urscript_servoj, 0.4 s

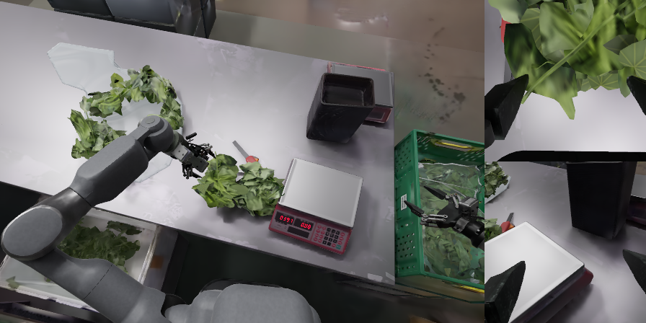R joints -146 21 131 95 67 -28 -62, 426 -462 308, 70 58 -42, 64 -77 -1, 88. L joints -78 -41 111 -94 -42 -16 62, 495 215 176, 11 -39 -92, -80 51 -31, 87. Camera 103 37 1076, 43 5 -90, 12 -99 0
servoj([-2.5511, 0.3720, 2.2844, 1.6575, 1.1759, -0.4812, -1.0884]) # right
rq_move(0) # right
servoj([-1.3647, -0.7199, 1.9397, -1.6342, -0.7403, -0.2708, 1.0856]) # left
rq_move(2) # left

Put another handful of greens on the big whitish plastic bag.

servoj([-2.3997, -0.0066, 2.1026, 1.7987, 1.4717, -0.4082, -0.7247]) # right
rq_move(1) # left
